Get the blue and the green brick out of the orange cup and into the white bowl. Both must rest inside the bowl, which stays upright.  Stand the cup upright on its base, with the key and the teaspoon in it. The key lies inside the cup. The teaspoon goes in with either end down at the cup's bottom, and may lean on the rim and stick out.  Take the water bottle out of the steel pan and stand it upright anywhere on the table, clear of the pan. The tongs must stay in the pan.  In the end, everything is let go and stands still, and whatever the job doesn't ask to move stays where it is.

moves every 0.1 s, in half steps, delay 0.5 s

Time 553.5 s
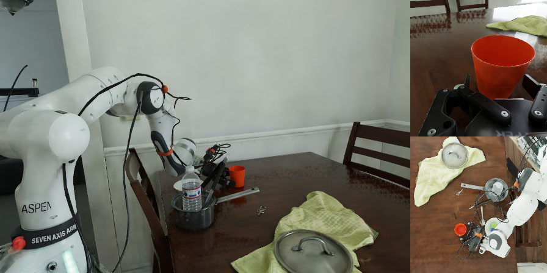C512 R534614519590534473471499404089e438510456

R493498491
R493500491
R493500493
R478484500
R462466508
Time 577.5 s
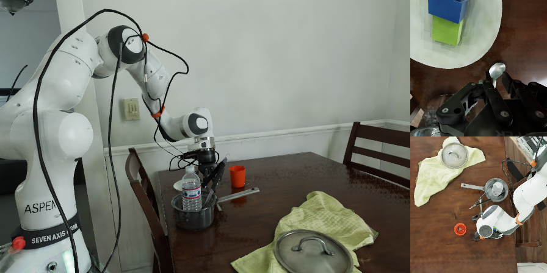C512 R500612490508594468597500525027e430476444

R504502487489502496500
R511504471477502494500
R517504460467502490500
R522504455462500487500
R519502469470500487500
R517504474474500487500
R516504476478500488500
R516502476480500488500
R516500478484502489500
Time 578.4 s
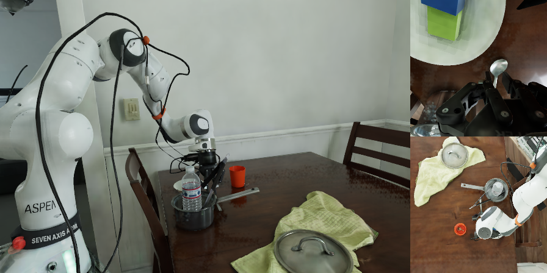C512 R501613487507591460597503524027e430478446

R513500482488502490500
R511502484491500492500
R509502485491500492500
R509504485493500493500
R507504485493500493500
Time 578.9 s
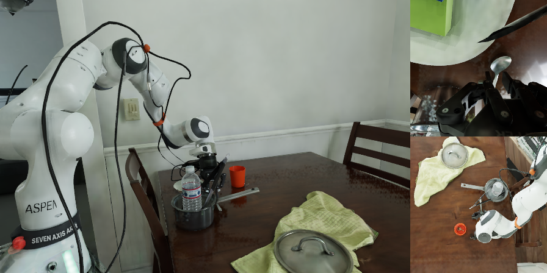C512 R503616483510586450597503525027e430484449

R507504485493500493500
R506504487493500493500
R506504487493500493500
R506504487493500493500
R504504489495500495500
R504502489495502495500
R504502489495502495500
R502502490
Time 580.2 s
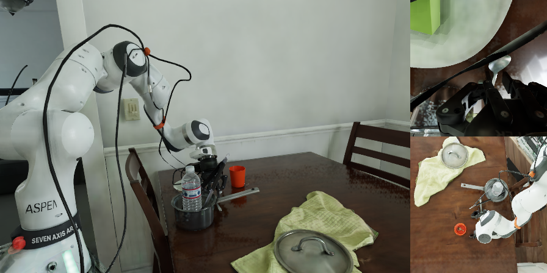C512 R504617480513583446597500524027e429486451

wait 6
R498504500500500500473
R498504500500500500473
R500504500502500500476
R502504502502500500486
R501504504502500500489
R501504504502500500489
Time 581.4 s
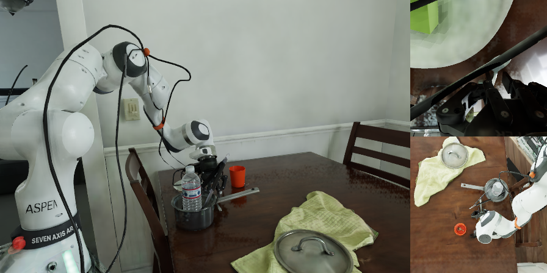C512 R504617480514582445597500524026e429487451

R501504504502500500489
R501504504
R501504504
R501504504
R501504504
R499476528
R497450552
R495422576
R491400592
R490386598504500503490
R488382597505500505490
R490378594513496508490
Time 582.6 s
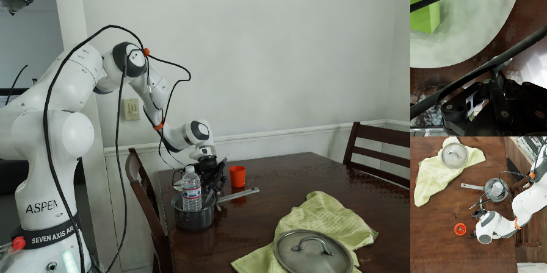C512 R504617480514582444597500524011e429487451

R493374590520492514490
R496380572529486523490
R499386553538482529490
R504398535543480534490
R510412526547478534490
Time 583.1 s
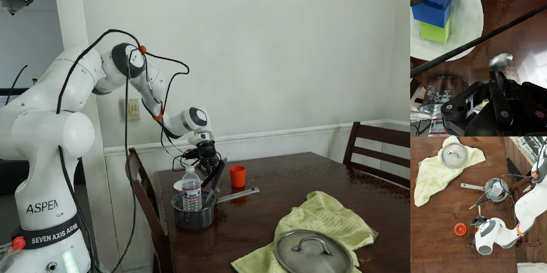C512 R504603495516582445597498525011e428487451

R513428520549476535490
R511442520551476533490
R514454527551474533490
R519462532552474531490
R524466537552474529490
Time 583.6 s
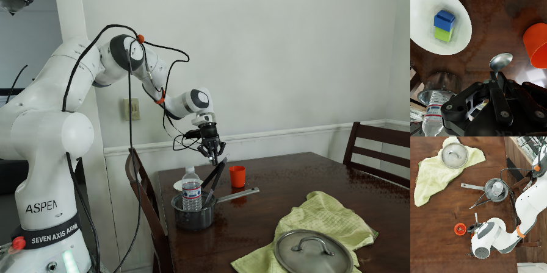C512 R507587507512591459594502533011e430481447

R528466539552474527490
R531462542550474527490
R533456546551474525490
R525456543540480517490
R527458543536482514490
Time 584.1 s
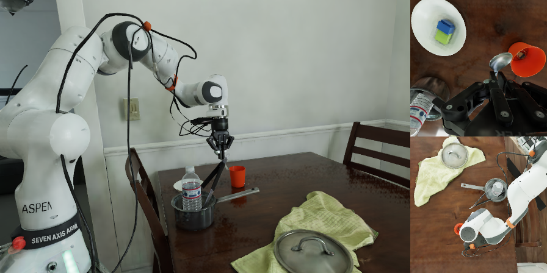C512 R514583512498599486588508547011e437474439

R525462545532484514490
R521464544532484514490
R518464538526486513490
R517466531524486512490
R515466531523486510490
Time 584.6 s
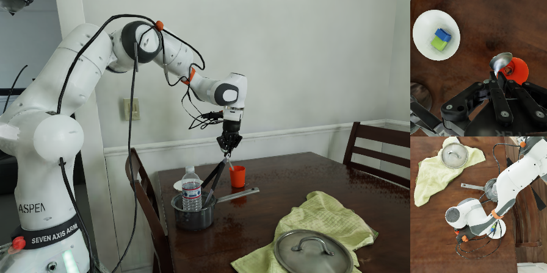C512 R520581515484598510580508559011e447475434

R513468531523488510490
R513468529523488510490
R513468529522488512490
R510466524519490509490
R507464521515492507490
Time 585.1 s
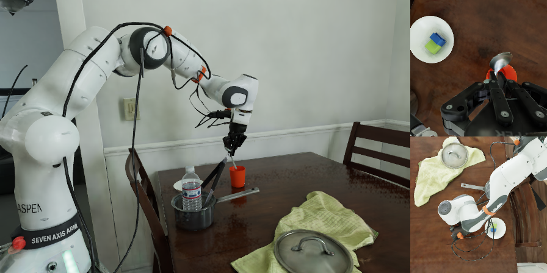C512 R524581519477595521576504565011e452479432

R503462521511494504490
R499460520512494502490
R497458518510494502490
R498464512508496501490
R497474504
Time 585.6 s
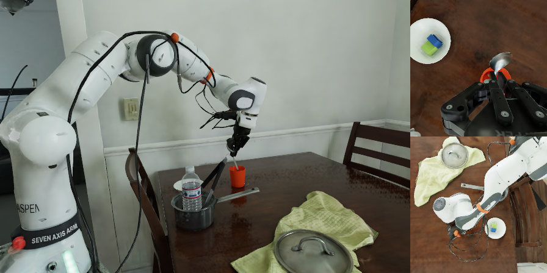C512 R527583521471592527573503568011e457483431

R496484497
R495492495
R495498495
R495500495
R495502495
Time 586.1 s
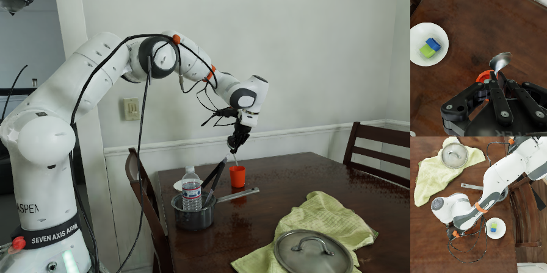C512 R527579524470590530571500570011e458484431

R495502495
R495502495
R497500495
hold
hold
hold
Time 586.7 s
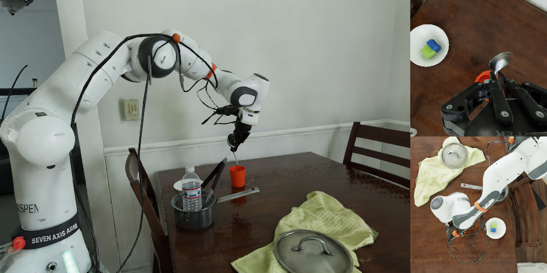C512 R527578524469590531571500570011e458483431

hold
R504502503
R504504503
R504502503
R504502503
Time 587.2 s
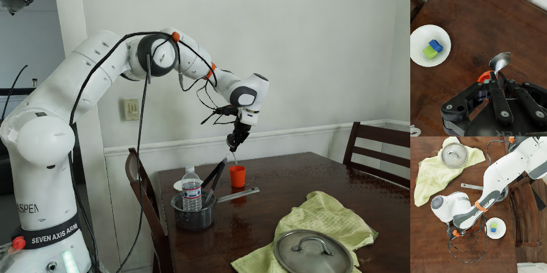C512 R527578523469590531571501570011e458482430

R506528501
R506554501
R508578499
R508588501
R509574506
R509564508
R510550510
R510540510
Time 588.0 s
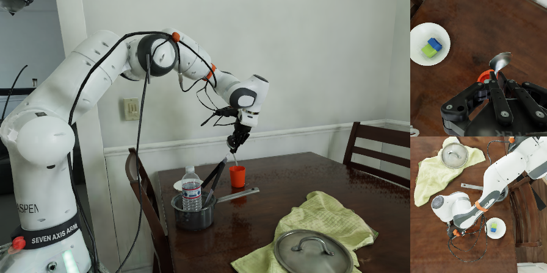C512 R527581522470590530571500570011e458483431

R512536510
R512530510
R512528512
R512526512
R512526512
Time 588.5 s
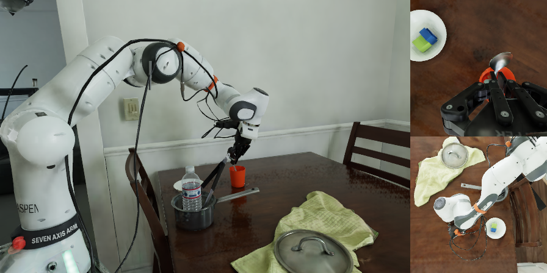C512 R527593521470591530571501570011e459487432

R512528512
R512524512
R512518514504500503514
R514512515504500503512
R514508515504500501512
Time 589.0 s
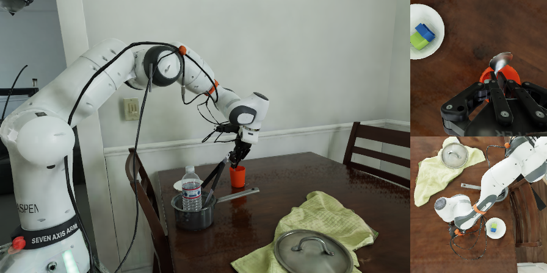C512 R527597521470591529571501570011e460489433

R514506515
R514508515
R512508512
R510506510
R507502505
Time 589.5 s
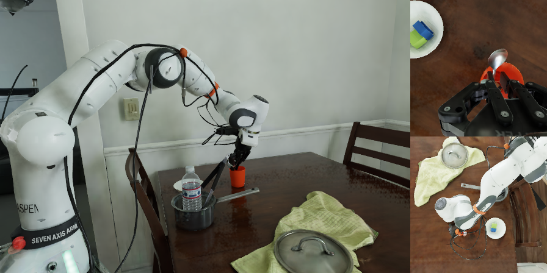C512 R527599521470591529571501570022e461490433

R502498502
R498494502
R494494499
R492496497
R495498495
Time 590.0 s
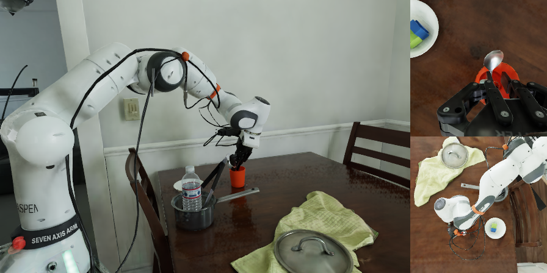C512 R529600522470590531571500570023e462493433

R495498495
R497498495
R497498495
R497498495
R499498496
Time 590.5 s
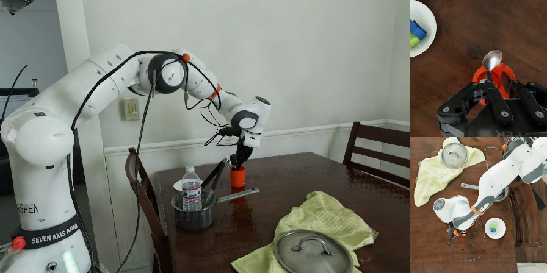C512 R529600523470590531571500570023e462494433

R499498496
R499498496
R499498496
R499498496
R499498496
R499498496
R501472494
R504448490
R509412485
R509388481
R499372467494502497500
R489368456491504494500
R469376434485504491508
R451382419482502487508
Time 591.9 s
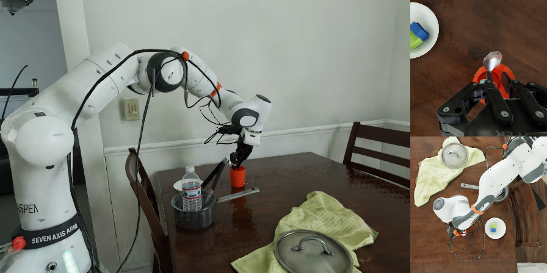C512 R529597523469590531571500571023e461491433

R438414408482502487512
R431442405482502487506
R431464405484502487500
R451486429488504488500
R457496432490504486505
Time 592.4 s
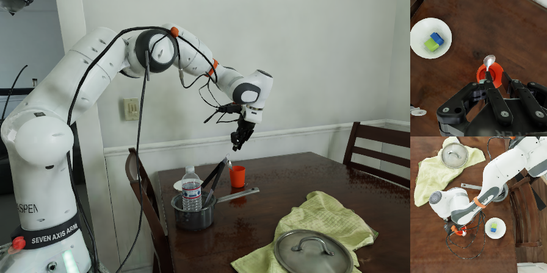C512 R530573517471591530571499571028e456478427

R457502430491504484505
R455504421489504482500
R464502439491504484500
R460496436491504484505
R460492434491504484505
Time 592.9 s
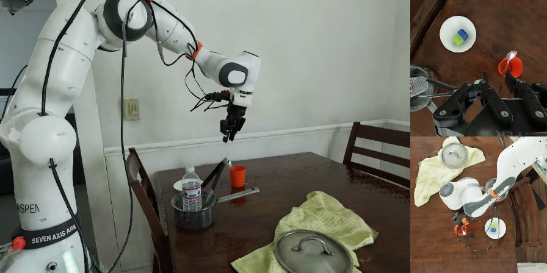C512 R519561502475594522570502572038e444461418

R458492426491502482500
R467492444494502485500
R465488441494502485505
R464486437493502483505
R461486429491502482500
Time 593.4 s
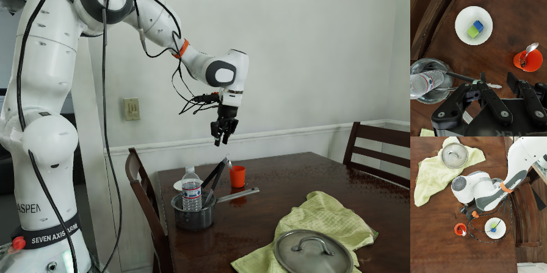C512 R511561489479596516570503571045e435452411

R471486446495502483500
R469482446495502483505
R467480442495502483505
R464478435493502483500
R474480451497502483500
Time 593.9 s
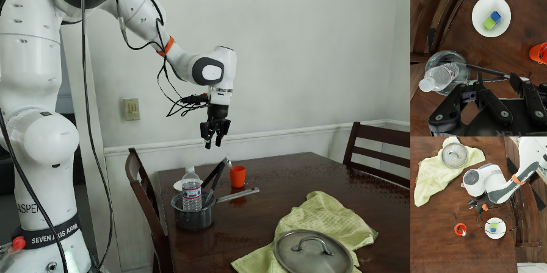C512 R502560476484598511570504571053e426446401

R472476449497502483504
R473474447497502483500
R473474445495502483500
R478474450497502483500
R486490461496502485500
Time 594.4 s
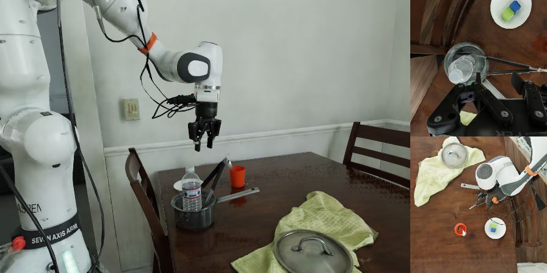C512 R494559463488599505570505571058e417443391

R495504471498502486500
R501514482498502487500
R508516489498502487500
R515514496500502488500
R518510501500502488500
